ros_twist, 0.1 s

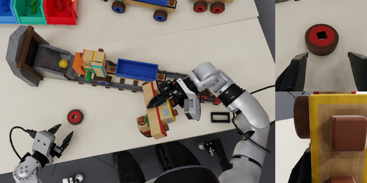R 233 2 188, -36 90 -24, 39 38 84, 31. L 234 282 49, 66 -56 -50, -63 -78 3, 43. Camera 138 62 822, 23 -4 -97, -17 -98 0

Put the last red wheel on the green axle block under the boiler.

right_twist: {linear: {x: 0.000, y: 0.000, z: 0.000}, angular: {x: 0.00, y: 0.00, z: 0.00}}
right_gripper: {position: 0.000}
left_twist: {linear: {x: 0.007, y: 0.012, z: -0.021}, angular: {x: 0.02, y: -0.03, z: 0.09}}
left_gripper: {position: 0.044}
